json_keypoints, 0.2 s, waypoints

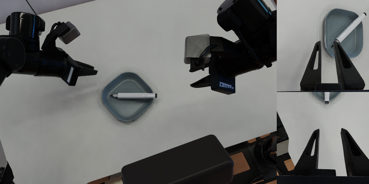R 220 -123 187, 18 46 -87, 94 -35 1, 33. L 349 100 97, -3 -73 -69, -82 -37 43, 21. Camera 80 53 650, 30 -9 -95, -30 -95 0
{"right": {"points": [199.0, -178.8, 291.1, 195.3, -114.1, 186.6, 245.3, -132.8, 186.9]}, "left": {"points": [353.0, 187.2, 179.4, 332.4, 92.5, 105.7, 366.3, 107.8, 88.0]}}

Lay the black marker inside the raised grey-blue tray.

{"done": true}
